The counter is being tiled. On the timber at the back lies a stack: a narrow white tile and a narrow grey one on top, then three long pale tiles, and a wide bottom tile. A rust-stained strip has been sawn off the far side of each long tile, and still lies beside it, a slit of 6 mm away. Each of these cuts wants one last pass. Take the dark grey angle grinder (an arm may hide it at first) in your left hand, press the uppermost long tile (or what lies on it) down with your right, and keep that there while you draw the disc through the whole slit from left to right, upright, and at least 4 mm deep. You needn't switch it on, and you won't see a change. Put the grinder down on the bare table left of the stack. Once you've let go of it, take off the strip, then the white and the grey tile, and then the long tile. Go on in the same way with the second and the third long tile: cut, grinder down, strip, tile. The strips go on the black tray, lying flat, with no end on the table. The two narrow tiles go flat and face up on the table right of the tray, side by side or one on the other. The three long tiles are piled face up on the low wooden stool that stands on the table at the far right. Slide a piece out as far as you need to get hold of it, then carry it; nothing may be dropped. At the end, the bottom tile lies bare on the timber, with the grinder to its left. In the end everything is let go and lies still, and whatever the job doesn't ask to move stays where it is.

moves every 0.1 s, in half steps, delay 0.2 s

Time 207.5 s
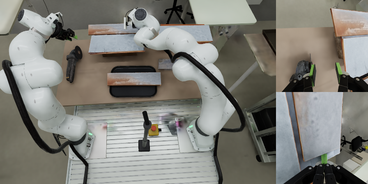C565 R499733499499582557499443582001e563658365 L380723465546583532588453496048e392636336

R490500501 L515502546497504459489
R492500502 L515502546495506460494e484556582
R494500502 L515508546497504461491e479562579
R494500500 L514510544497504461495
R500490500 L510516537497504459500
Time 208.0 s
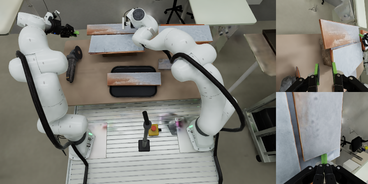C565 R497733499499582557499443582001e562659365 L384723476573562528566425496033e389648355

R504480501 L508518535497504459500
R511468501 L510522537497504461500
R516468499 L515522537495504462500
R512482499 L509520533496504464500
R505496496 L506516527498502470500
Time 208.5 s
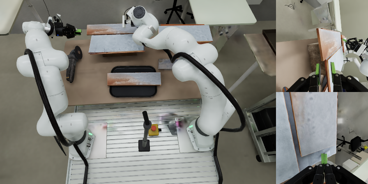C565 R497729500499582558499442582001e563658364 L386728484590536525538408497029e381663369

R501502498 L506510521497502476500
L506502513499502488500
L503504512499502490500
L503504512499502488500
L504510513498502484500
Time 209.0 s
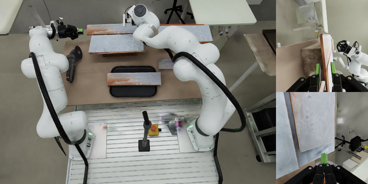C565 R499727499499582557499443582001e564656364 L388732490597514522514401499029e372680377

L503512512498502486500
L503504510499500488500
L505502509499500490500
L505506509499500490500
L502504506500502494500
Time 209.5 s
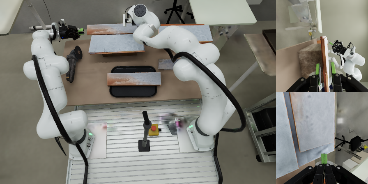C565 R499727499499582557499443582001e564656364 L389733493598503521504400500029e369687379

hold
hold
hold
L504502499
hold
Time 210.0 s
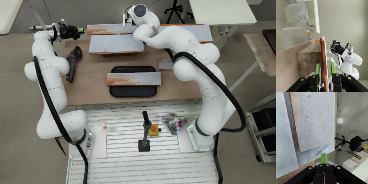C565 R499727499499582557499443582001e564656364 L389734494598500520500400499029e368691379

hold
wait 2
R509498495500502500500 L511500503
R516496491502504499500 L520500505
R536488481502508499500 L536502509
R551484473504510499500 L539500512
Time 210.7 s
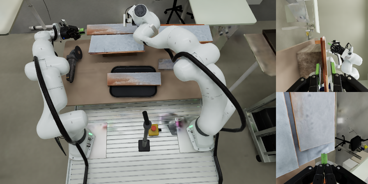C565 R500726499500582557500443582001e565655363 L390734494598500520500400500029e369691380

R562480468506510498514 L541500511
R563480466506510498507 L536500509
R559482467506510498505 L533500507
R560480469506510498500 L523498506498498501472
R562480468506510498500 L514498504498498501472
